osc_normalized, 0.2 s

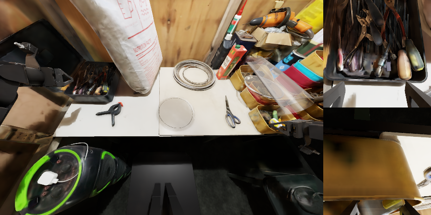R 367 -579 73, 50 17 -85, -15 98 10, 43. L 544 458 219, 67 0 -74, 1 -100 0, 67. Base. Camera 220 26 512, 51 -3 -86, -2 -100 2

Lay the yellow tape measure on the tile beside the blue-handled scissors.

[-0.040, 0.003, 0.102, 0.006, 0.006, 0.001, 1.00, 0.000, 0.000, 0.000, 0.000, 0.000, 0.000, -0.35, 0.000, 0.000, 0.000]
